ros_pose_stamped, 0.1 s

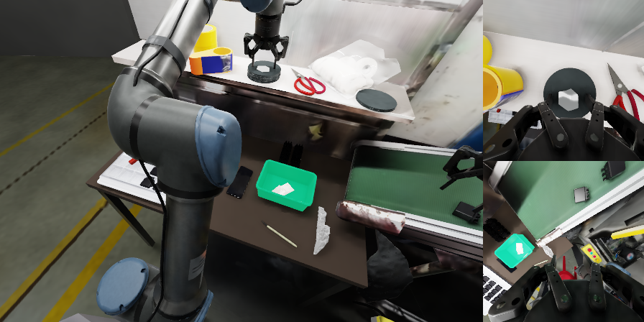R 378 -370 404, 0 0 -100, -65 -76 0, 60. L 715 176 461, 21 3 -98, 17 -99 0, 71. Camera -6 20 778, 63 19 -75, 33 -94 3
right_pose: {position: {x: 0.3780, y: -0.3701, z: 0.4039}, orientation: {x: 0.938, y: -0.347, z: 0.001, w: 0.001}}
right_gripper: {position: 0.0596}
left_pose: {position: {x: 0.7146, y: 0.1761, z: 0.4610}, orientation: {x: -0.991, y: -0.083, z: -0.106, w: 0.007}}
left_gripper: {position: 0.0714}

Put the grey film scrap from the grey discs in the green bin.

right_pose: {position: {x: 0.3780, y: -0.3702, z: 0.4040}, orientation: {x: 0.938, y: -0.347, z: 0.000, w: 0.001}}
right_gripper: {position: 0.0599}
left_pose: {position: {x: 0.7153, y: 0.1761, z: 0.4577}, orientation: {x: -0.991, y: -0.083, z: -0.106, w: 0.008}}
left_gripper: {position: 0.0707}
